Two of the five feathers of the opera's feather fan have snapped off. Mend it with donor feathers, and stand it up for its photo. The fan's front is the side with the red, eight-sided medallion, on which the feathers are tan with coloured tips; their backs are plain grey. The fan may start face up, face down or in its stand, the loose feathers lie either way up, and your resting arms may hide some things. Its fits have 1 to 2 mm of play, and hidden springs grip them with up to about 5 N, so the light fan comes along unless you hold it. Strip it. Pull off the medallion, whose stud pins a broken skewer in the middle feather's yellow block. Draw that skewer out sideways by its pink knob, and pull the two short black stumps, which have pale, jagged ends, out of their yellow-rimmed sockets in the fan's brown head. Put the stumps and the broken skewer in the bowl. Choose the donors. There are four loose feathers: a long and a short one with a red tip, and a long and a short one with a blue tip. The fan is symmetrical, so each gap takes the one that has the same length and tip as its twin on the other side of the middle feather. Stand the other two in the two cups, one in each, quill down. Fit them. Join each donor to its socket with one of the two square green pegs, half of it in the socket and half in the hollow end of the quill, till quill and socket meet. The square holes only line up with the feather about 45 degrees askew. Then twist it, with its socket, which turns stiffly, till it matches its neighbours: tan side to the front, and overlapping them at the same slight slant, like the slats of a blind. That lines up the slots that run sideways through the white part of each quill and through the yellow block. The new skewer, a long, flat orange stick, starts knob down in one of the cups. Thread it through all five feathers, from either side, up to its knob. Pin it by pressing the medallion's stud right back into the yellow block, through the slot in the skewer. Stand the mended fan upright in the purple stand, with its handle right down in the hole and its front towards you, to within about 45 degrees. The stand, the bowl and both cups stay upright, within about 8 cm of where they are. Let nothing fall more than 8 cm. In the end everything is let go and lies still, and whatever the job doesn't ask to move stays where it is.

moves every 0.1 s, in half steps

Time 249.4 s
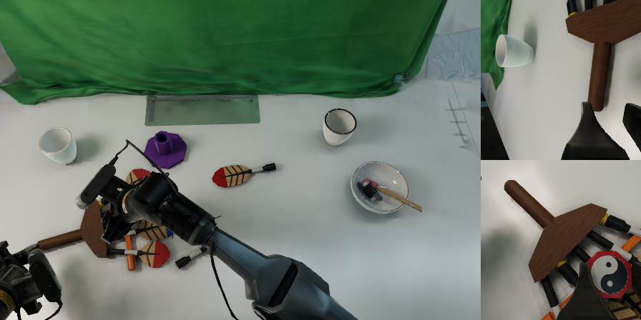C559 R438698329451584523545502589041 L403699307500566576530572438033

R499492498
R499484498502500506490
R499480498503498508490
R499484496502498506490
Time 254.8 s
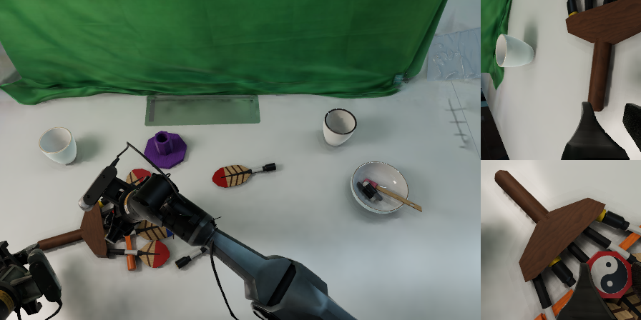C559 R439700330452584524543499590041 L403699307500566576530572438033

R500504500
R497510500500500500490
R497510500
R498508501
R498508501
R497508500
R497508500
R497508500
R498506501
R498506501
R498506501
hold
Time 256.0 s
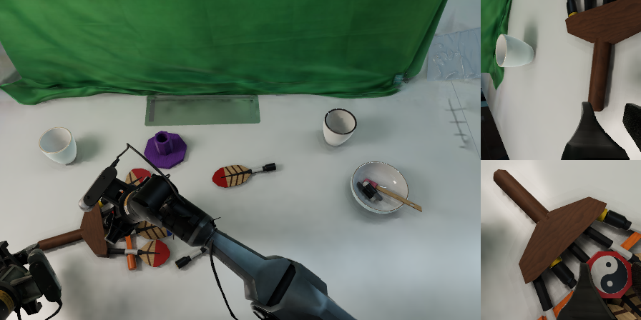C559 R439701331452584524543499590041 L403699307500565576530572438033

hold
hold
hold
hold
R502490499
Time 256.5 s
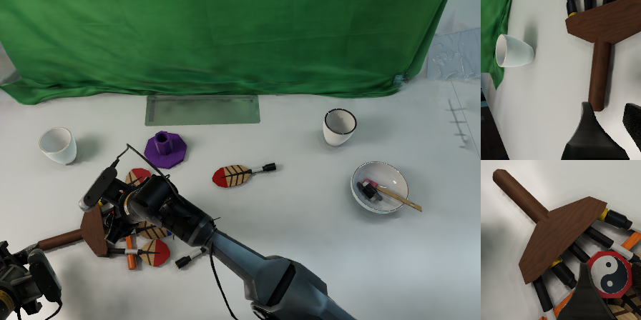C559 R439701331452584524543499590041 L403699307500565576530572438033

R500482497
R500474497
R499468496500500503490
R499468496
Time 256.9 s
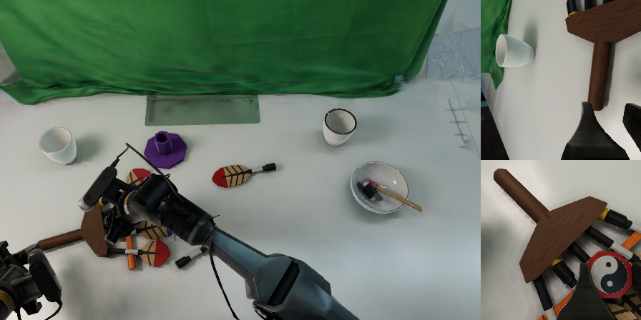C559 R439701330453585524544499590041 L403699307500565576530572438033

R498470497
R499474498
R499476498
R497476500
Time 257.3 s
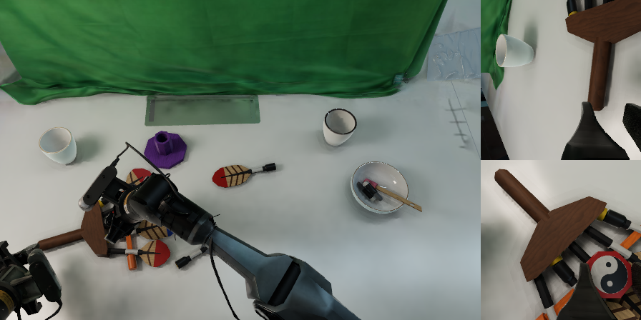C559 R439700330453585524544499590041 L403699307500565576530572438033

R497476500
R497480500
R499488498
R499496498
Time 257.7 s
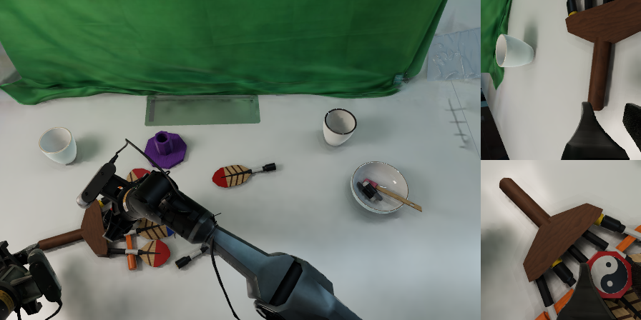C559 R439697331452584525544499590041 L403699307499565576530572438033

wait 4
R499504498
R500508500
R500510500
R500514500
R500514500
R502516499
